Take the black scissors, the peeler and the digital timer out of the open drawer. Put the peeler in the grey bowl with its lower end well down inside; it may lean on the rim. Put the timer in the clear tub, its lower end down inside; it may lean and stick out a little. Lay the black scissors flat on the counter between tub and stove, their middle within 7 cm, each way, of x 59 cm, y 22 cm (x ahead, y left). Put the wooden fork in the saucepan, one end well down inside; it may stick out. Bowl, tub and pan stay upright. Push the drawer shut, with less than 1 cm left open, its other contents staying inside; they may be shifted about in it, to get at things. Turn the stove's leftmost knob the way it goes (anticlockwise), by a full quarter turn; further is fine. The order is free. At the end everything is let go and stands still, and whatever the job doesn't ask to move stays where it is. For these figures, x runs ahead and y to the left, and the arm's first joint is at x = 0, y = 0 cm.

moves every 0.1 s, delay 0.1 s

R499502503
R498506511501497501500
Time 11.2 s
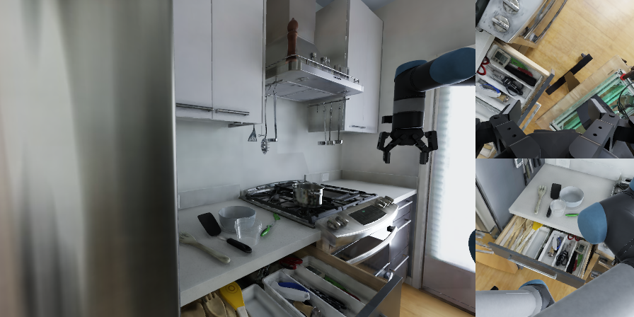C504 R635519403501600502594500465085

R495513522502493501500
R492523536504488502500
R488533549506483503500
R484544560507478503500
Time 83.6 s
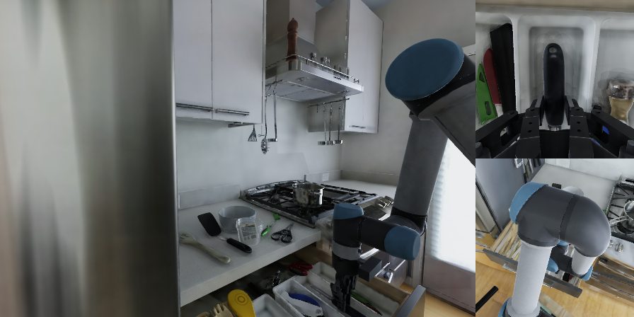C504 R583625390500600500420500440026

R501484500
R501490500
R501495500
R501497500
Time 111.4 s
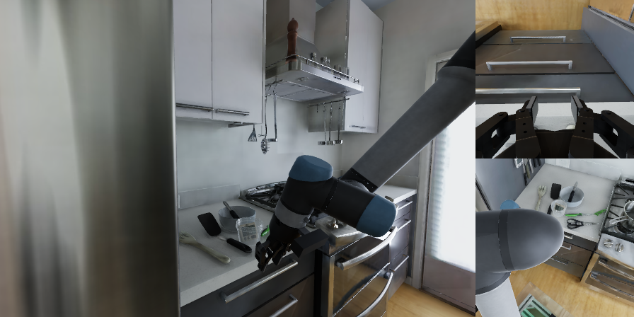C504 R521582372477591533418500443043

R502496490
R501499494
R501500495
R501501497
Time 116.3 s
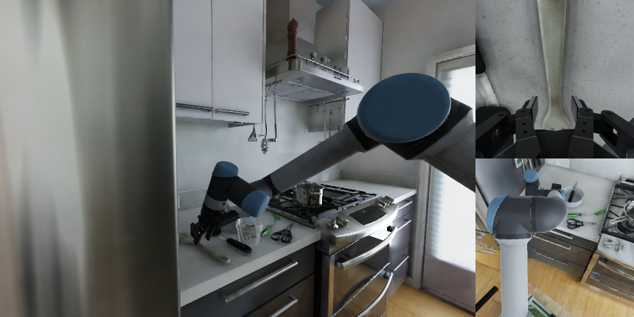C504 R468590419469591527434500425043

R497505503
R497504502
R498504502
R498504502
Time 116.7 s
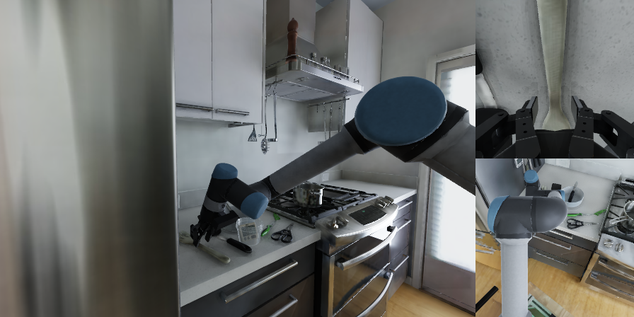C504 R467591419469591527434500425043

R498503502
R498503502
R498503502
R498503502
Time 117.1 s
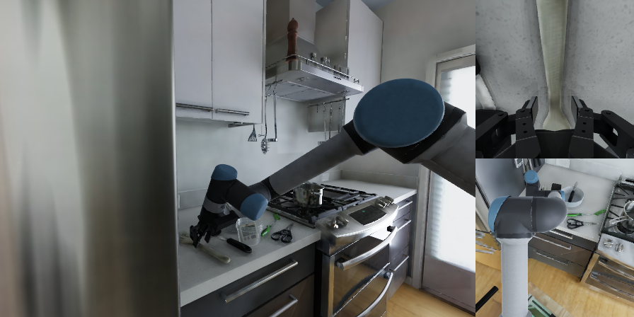C504 R467592419469591527434500425043

R498503502
R498503502
R498503502
R498503502
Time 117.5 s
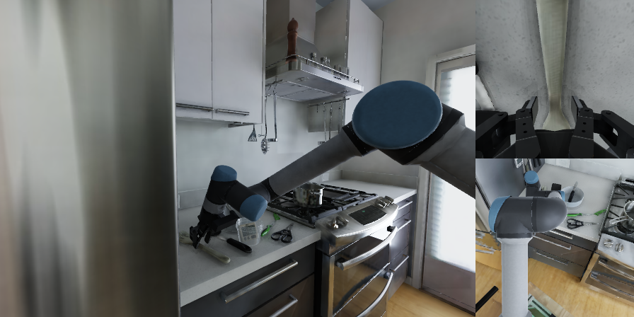C504 R467593420469591527434500425043

R498503502
R498503502
R498502501
hold
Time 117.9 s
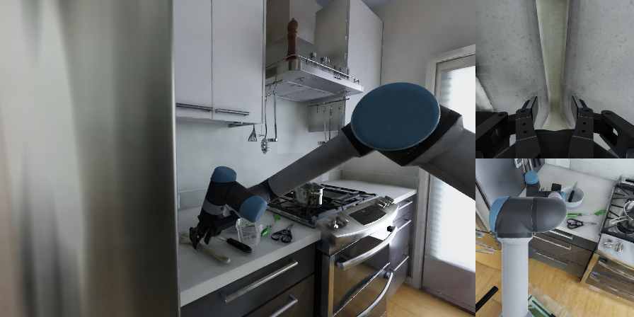C504 R466594420469591527434500425043

hold
hold
hold
R500499500501500500460
R500499500501500500460
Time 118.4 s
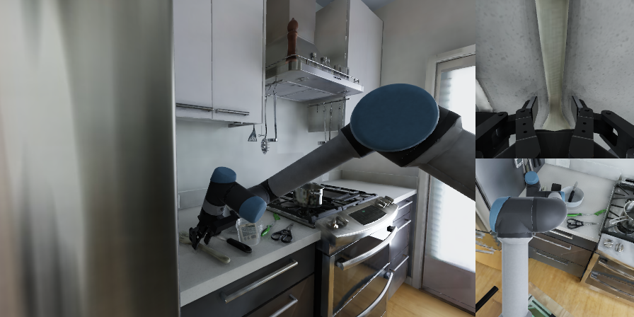C504 R466594420468591528434500425043

R500499500500500500460
hold
R500500499500499500467
R500500499500499500481
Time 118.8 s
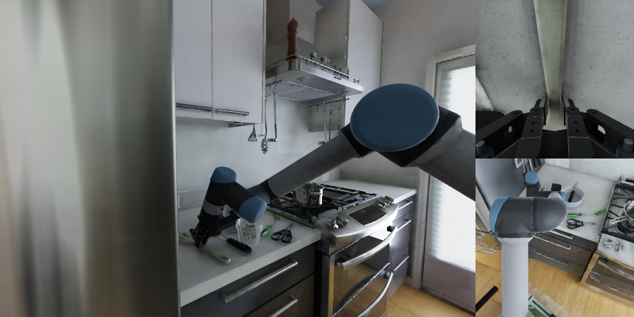C504 R466594420468591528433500425018

R500494499500500500483
R500488499500500500483
R501482499500500500483
R500477500
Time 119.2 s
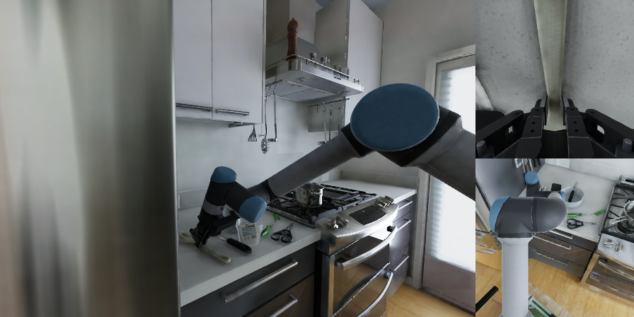C504 R466594420468591528434500425017

R500473500
R500471500
R499470500
R499470500
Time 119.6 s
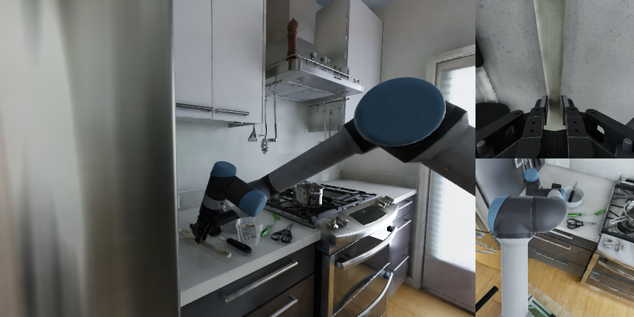C504 R466589420469591528434500425017

R499470501
R499469501
R499469501
R499468501
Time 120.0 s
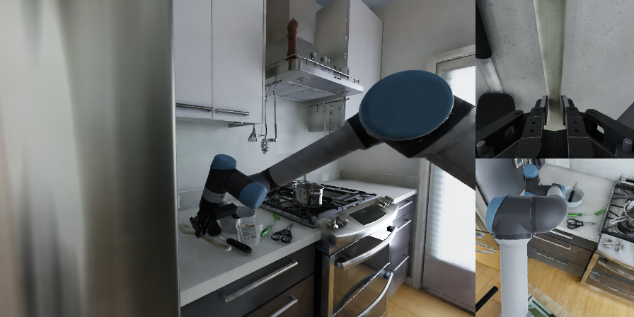C504 R466583420469591528434500425017

R499468501
R499468501
R499468501
R499469500
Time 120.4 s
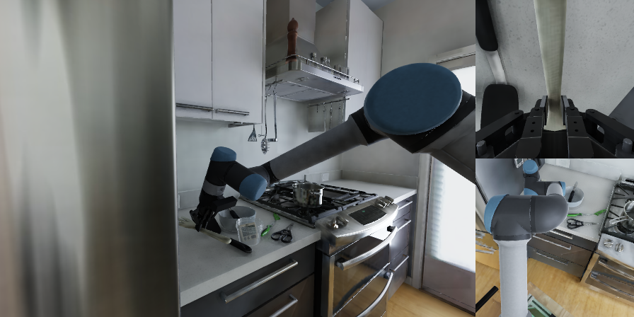C504 R466577420469591528434500425017

R499475500
R499481500
R499487500
R499490500
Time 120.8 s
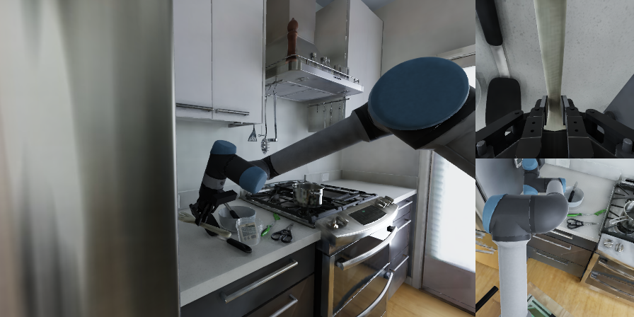C504 R466572420469591528434500425017

R499493500
R499495500
R499498500
hold
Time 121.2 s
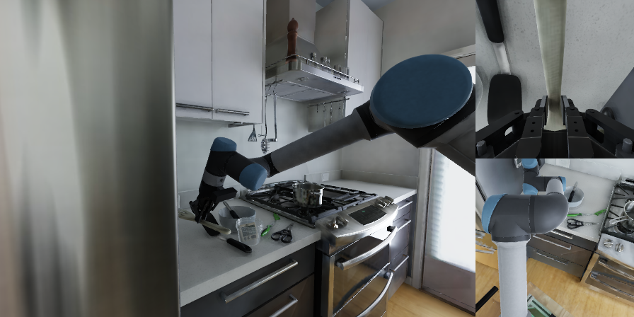C504 R466570420468591528434500425017

hold
R500502500
R500502500
R500502500
R500502500
R500502500
R500502500
R500502500
R502501504499501499490
R507499515498503499490
R515496531496506497490
R527491552494511496490
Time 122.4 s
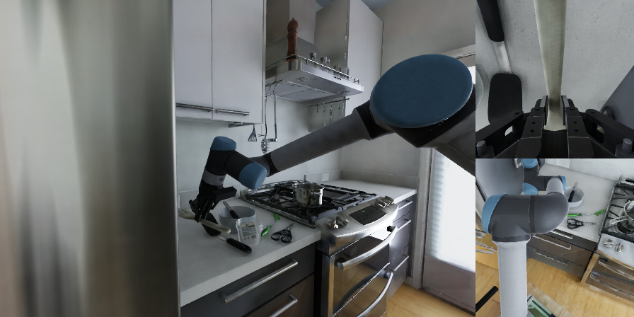C504 R466569421469591528433500425017

R540486572491515495490
R554480590488520494490
R570474604486524494490
R559479584488520495490
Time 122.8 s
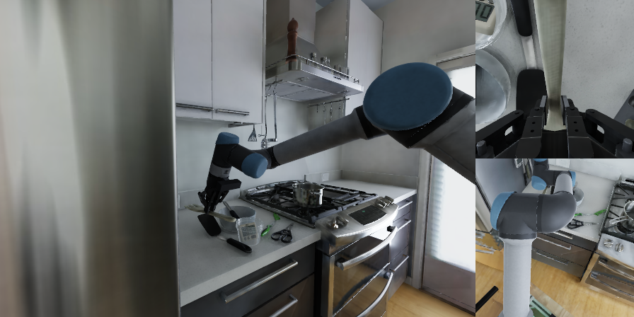C504 R474566436475593525425498433017

R572474589487522495490
R586470593485525494490
R572475574488520495490
R588469581486524495490
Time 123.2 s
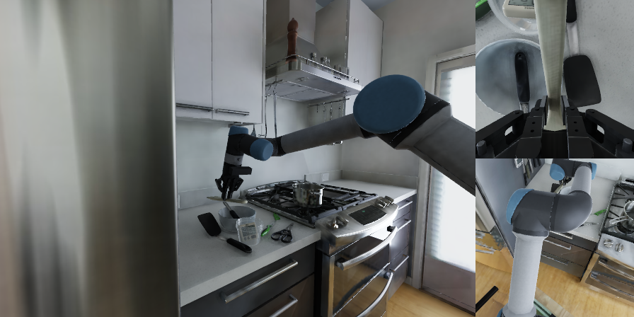C504 R490560458483597519414495449017

R604464584484527495490
R586470566487522496490
R603464569485526496490
R616459566483528496490
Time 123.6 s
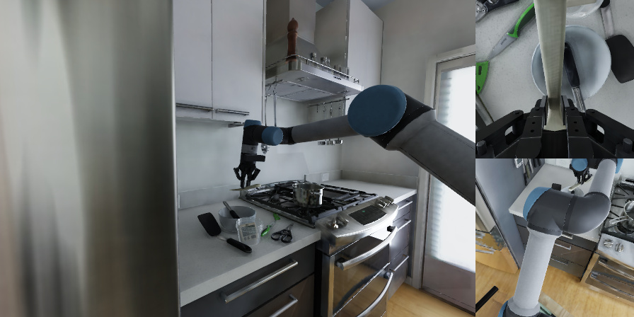C504 R509552475489599511406494465017

R595467551486523497490
R609462549485526497490
R617458544484528497490
R594467533487522498490
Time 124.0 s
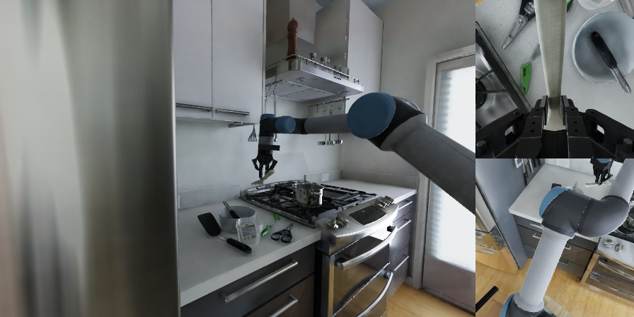C504 R536542491494600500401494488017

R603463529486524498490
R606461523486525498490
R610459518485526499490
R608459513485525499490
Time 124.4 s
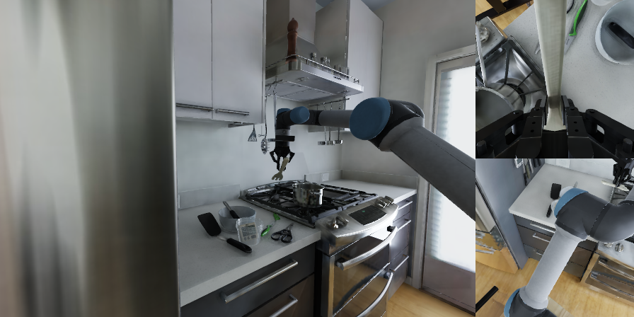C504 R557534498495599491400496506017

R598463508486523499490
R581469503488519500490
R560477501491514500490
R539486500494509500490
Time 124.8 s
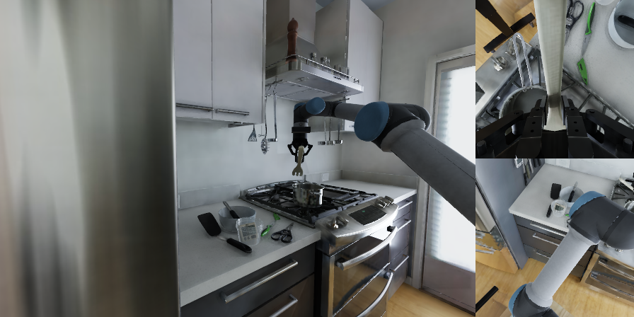C504 R584524502493598480404499528017

R523492500497506500490
R512497500498503500490
R507499500
R504499500
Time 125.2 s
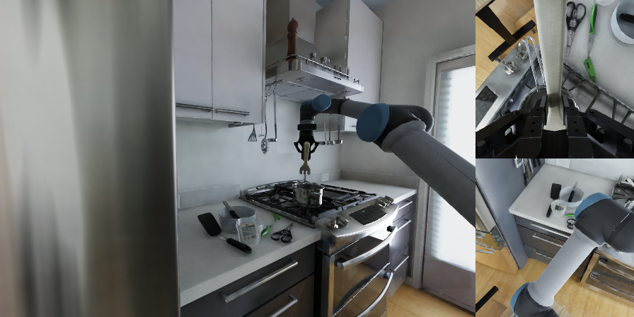C504 R590521502492597477406500534017

R503500500
R502500500
hold
hold
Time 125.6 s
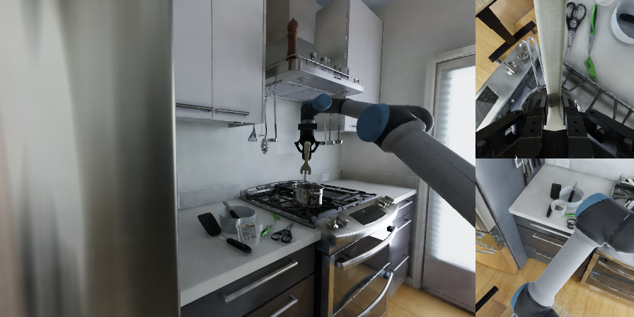C504 R591521502491597476406500534017

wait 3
R500505501
R500517503
R501535505
R502553506
